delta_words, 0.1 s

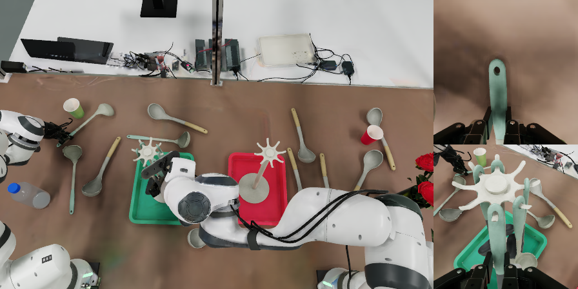R -162 904 298, -35 81 47, 80 -1 61, 19. L -698 1250 615, 29 92 26, -68 0 74, 20. Camera 1267, 1 91 42, 100 -2 0

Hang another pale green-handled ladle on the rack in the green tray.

R right 0 tipaway 0 close 15 L up 4 tipaway 0 close 19
